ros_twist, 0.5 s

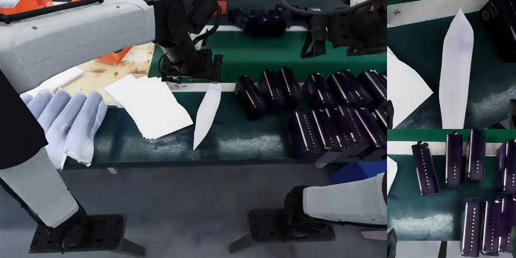R 278 -303 305, 49 0 -87, 2 -100 1, 98. L 330 -36 188, 38 -29 -88, -26 -94 20, 98. Camera -83 -3 549, 57 -4 -82, -4 -100 2

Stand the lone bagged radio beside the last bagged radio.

right_twist: {linear: {x: 0.000, y: 0.000, z: 0.000}, angular: {x: 0.00, y: 0.00, z: 0.00}}
right_gripper: {position: 0.098}
left_twist: {linear: {x: 0.006, y: -0.031, z: -0.011}, angular: {x: -0.01, y: 0.00, z: -0.02}}
left_gripper: {position: 0.098}
